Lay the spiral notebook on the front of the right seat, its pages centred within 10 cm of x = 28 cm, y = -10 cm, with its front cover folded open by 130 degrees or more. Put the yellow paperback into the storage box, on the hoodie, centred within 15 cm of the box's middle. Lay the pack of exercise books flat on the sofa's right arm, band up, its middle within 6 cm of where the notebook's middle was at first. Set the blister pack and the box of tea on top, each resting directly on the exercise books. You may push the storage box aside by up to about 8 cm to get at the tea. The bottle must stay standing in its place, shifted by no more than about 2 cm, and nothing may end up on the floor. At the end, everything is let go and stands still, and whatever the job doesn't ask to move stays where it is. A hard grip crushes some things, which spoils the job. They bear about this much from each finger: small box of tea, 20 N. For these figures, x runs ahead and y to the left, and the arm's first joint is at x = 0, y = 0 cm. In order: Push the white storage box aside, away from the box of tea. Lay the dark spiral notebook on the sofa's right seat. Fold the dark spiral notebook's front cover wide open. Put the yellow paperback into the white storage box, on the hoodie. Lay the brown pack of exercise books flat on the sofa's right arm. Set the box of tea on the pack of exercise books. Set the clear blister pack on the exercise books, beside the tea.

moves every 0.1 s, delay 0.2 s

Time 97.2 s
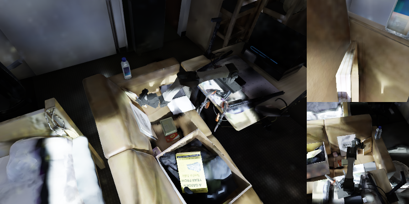C554 R467768448419519556552478583052

R513529505503501492500
R513529505503501492500
R513527505503500492500
R510519504502500494500
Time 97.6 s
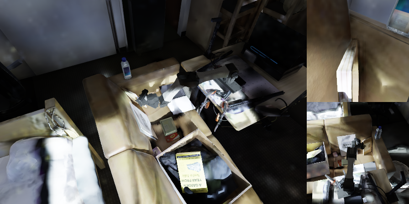C554 R467770448419519556551476583052

R505508503
R499498501
R498495501
R498495501
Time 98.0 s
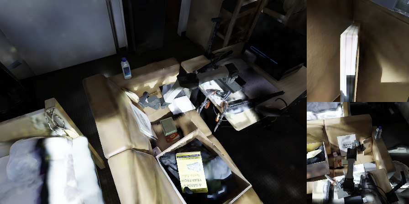C554 R471777449421524556549471582052

R498495500
R498496500
R498496499
R498496499
R498496499
R498496499
R498496499
R498496499500500502460
R498496499500500501460
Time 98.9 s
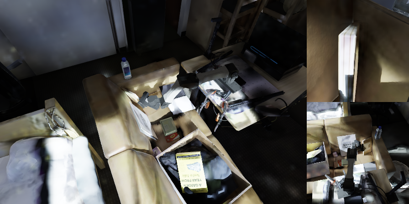C554 R471777450421524556549471582052

R499497499500500501462
R500497501500501500483
R499497501500501500487
R499497501500501500487
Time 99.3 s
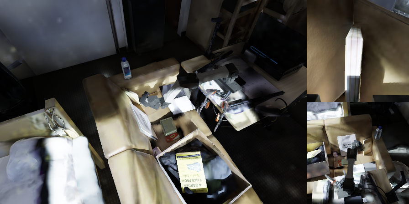C554 R471777449420523556549471582014

R499497501500501500487
R499497501
R499498501
R500477495500501502490
R501457490500501504490
R514446484504502501490
R519435478508504501490
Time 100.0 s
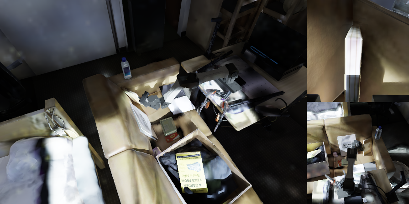C554 R472777450421525556549470582014

R524429474513505500490
R526427474516506499490
R526428484518507497490
R527431496519509495490
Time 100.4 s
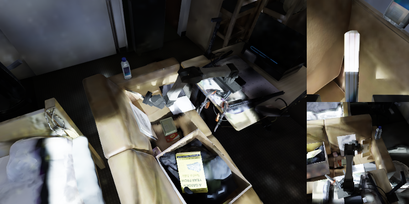C554 R484767445425530559544456578013

R525433508520511492490
R525435516522512489490
R525437519523511487490
R526439519523510486490
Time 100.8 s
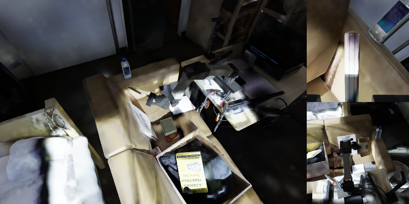C554 R493751441429526565540439568013

R527440519523510485490
R527440518524510484490
R526442521523510484490
R525445524523510485490
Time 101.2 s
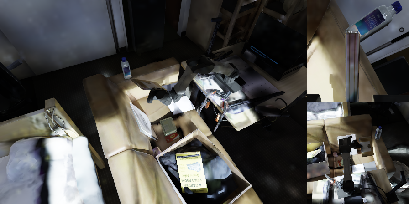C554 R500736447437522574533421551013

R520456533521509487490
R515467541518509489490
R510475538514508493490
R506481540511507496490
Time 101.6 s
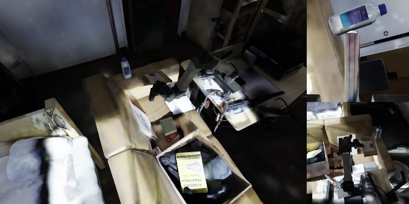C554 R507725454443517580519407533013

R502487538509505498490
R501494540508503498490
R499499528506501499490
R500507531506500497490
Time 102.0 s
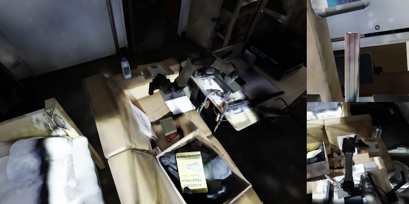C554 R509721468450512586514403521013

R499511533507499495490
R498513537507499494490
R498510529506498496490
R497509531506499497490
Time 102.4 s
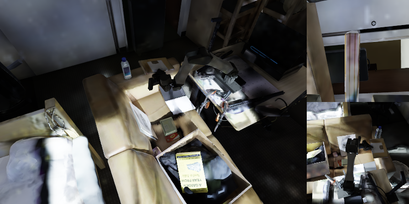C554 R510722481453509588510402515013

R495508532506498498490
R493509534506498498490
R491515529505497499490
R490519523505497500490
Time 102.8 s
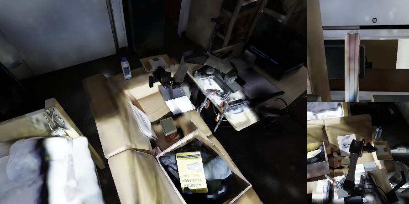C554 R511725491455508589504401511013

R490513511504497502490
R490515503503496503490
R490514498502496504490
R489513499502497506490
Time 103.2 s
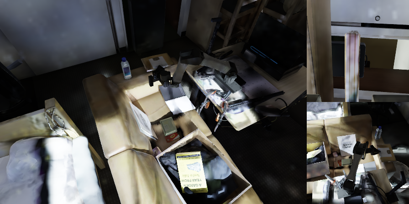C554 R512732500457508590499400508013

R491509499502497505490
R493508499502498504490
R493507499502498505490
R493506499502498505490
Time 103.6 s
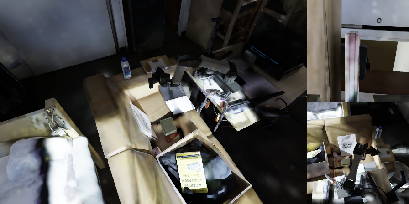C554 R510737500455508589498400508013

R494507499502498505490
R495507499501498504490
R494507500501498505490
R494506500501498505490
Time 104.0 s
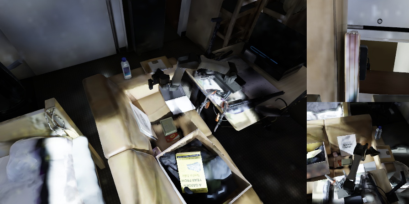C554 R510740500455508589499400508013

R494505500501498505490
R496504500501498504490
R497503500501498503490
R497503500501498503490
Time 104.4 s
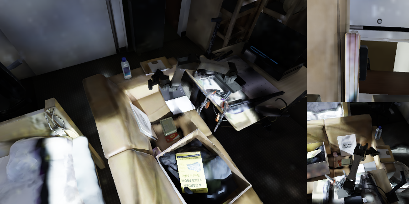C554 R509741500455507589500400508013

R497503500501498503490
R497503500501499503490
R497502500501499503490
R498501500
hold
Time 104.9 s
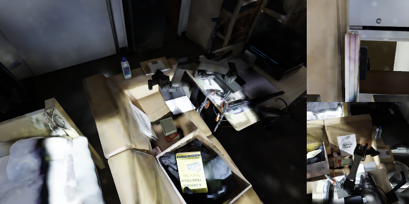C554 R509742500455506589502400508013

hold
hold
hold
hold
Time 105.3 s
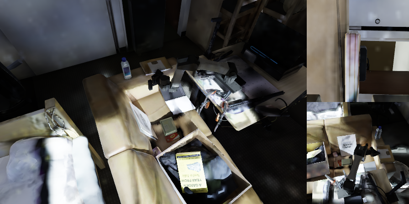C554 R509742500454505589503400507013

R499500499500500500540
R499500499500500500540
R500500499500500500540
R502505499500500498535
R503507499499500497516
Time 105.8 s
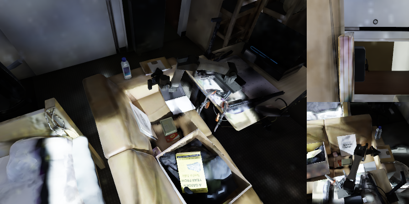C554 R508741500454503589505400506048

R503507499499500497509
R503507500499500497500
R504507500499500497500
R504507500499500497500
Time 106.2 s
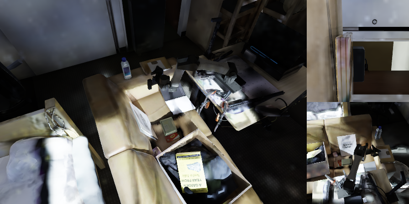C554 R508740500454503589505400506074

R503505500
R501503500
R506500487
R513499474
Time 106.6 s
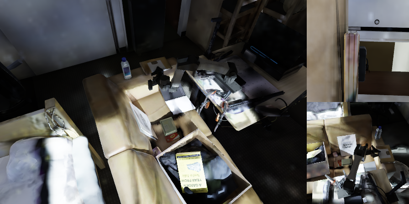C554 R509742500454505589503400507074

R514499462495497501500
R510493454491495504500
R501484468492497508500
R495481470488497510500
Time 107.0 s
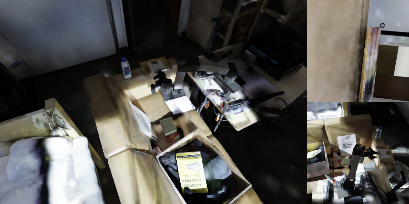C554 R514747493451511586495401509074

R495485468483495509500
R499491475486496505500
R496495466483493505500
R495500461481490504500
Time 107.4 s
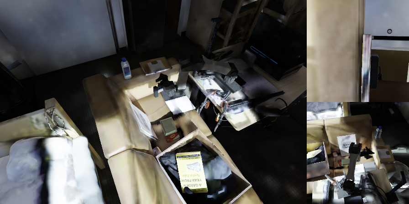C554 R515745482446519582497402521074

R498499469484492503500
R495498465483491504500
R494498461480490504500
R496497468484492503500
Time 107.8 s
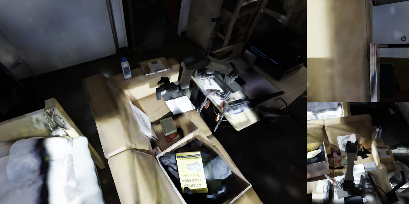C554 R516747472439531573496407535074

R494496462482491504500
R494497458480490504500
R496496466484492503500
R495496462482490503500
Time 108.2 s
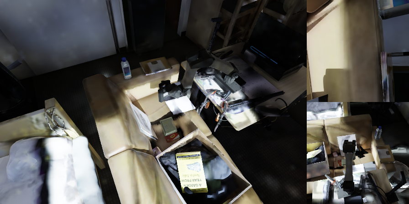C554 R517749462433541562492413550074

R495496458480489503500
R496495466483491503500
R494496460482491504500
R494497456481490504500
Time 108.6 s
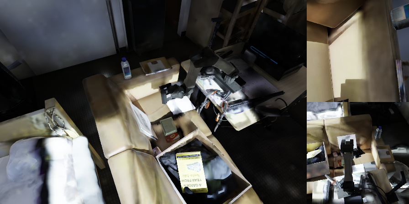C554 R518751452429551548487423562074

R495497461483491503500
R495498458483491503500
R494499455482491504500
R495499457483491504500
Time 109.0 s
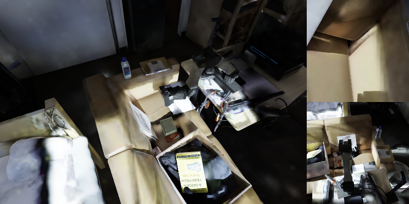C554 R519754441425558533481434572074

R496501454482490504500
R495503453482491504500
R493505451482491505500
R494509449482491505500
